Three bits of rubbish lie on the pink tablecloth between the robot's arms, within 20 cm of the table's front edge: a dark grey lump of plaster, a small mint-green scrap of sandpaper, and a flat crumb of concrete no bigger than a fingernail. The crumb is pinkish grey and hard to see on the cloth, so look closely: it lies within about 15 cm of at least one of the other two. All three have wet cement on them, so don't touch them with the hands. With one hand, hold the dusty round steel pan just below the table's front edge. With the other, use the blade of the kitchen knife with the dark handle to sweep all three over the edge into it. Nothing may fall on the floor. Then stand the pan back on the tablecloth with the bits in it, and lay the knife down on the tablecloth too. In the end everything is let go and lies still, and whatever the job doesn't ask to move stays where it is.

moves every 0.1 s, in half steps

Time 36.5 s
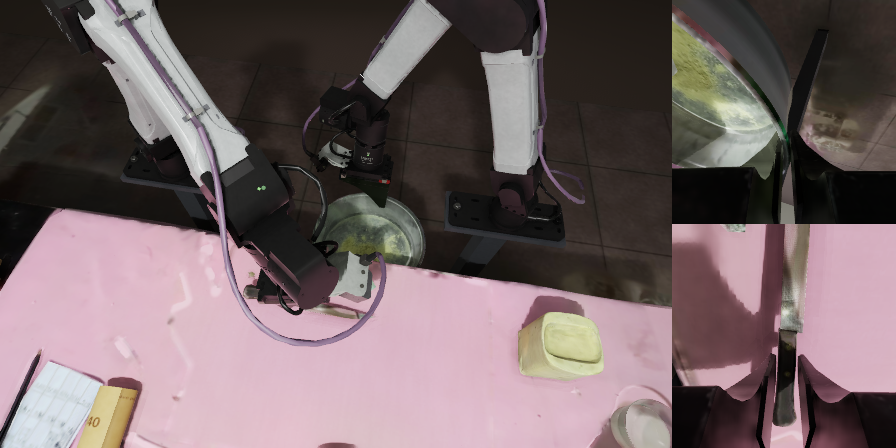C561 R484652304523597490494491401017 L525676364495596472521528594006

R491538538503504510490
R492518548503508510490
R492506563506508513490
R489500574507508515490
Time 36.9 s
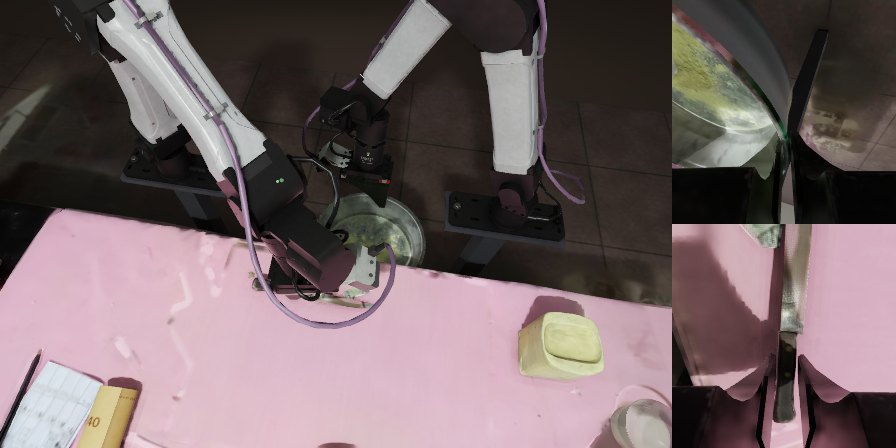C561 R487655309521597490495490401018 L525676364495596472521528594006

R486498579506510513490
R479498582505510511490
R476496580505512511490
R477496578505512511490
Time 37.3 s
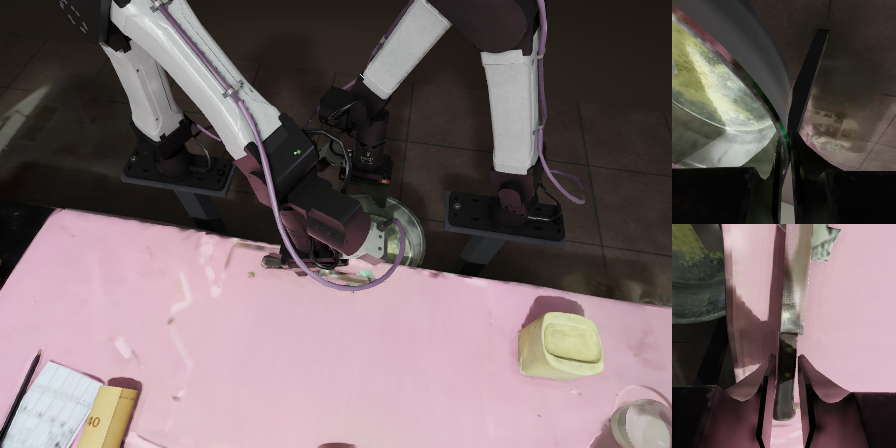C561 R490655320518598490496491400018 L525676364495596472521528594006

R479496577503512510490
R476498572503512510490
R473498564503512510490
R474488552503512510490
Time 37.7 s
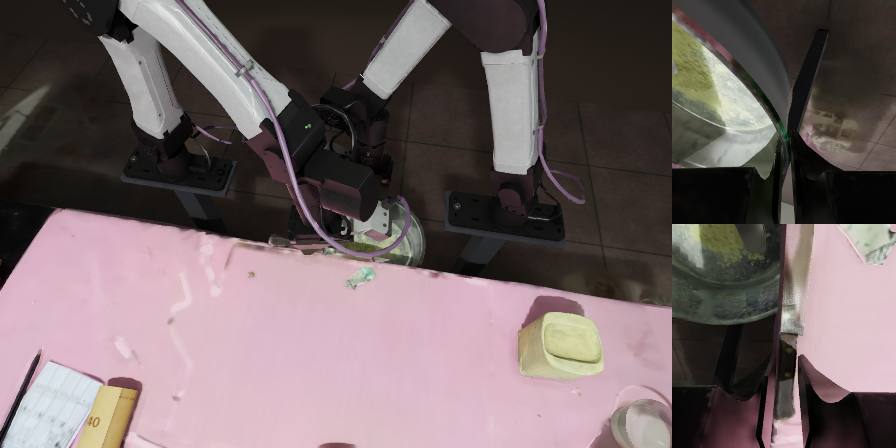C561 R492655329517598491496491400018 L525676364495596472521528594006

R473478543502512508490
R461448529504510507490
R450420513504510507490
R425430493504510505490
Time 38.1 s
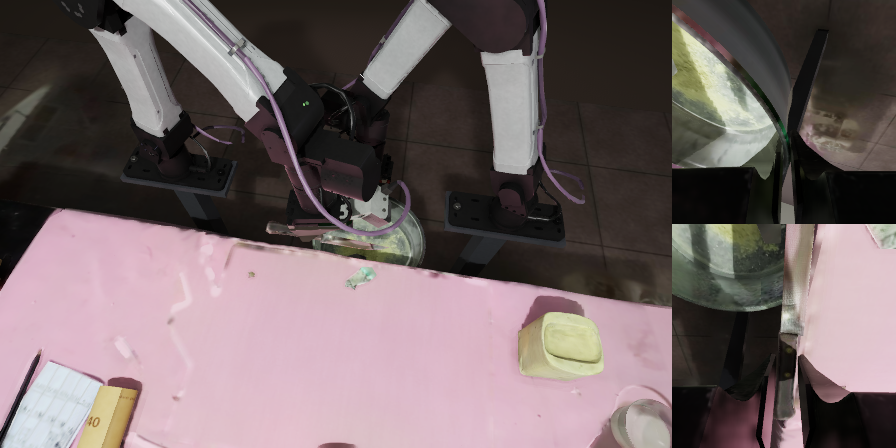C561 R491649332517598491495491401018 L525676364495596472521528594006

R410450477505508503490
R388478473507506504490
R406498493511500507490
R411506504512494507490
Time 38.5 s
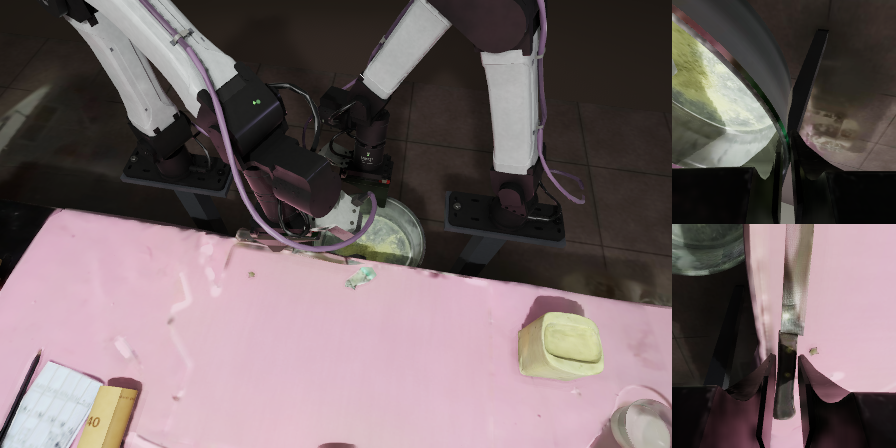C561 R479645325517598488488490401017 L525676364495596472521528594006

R414504499511494503490
R401504490513494500490
R420500497511496501490
R425502502510492499490
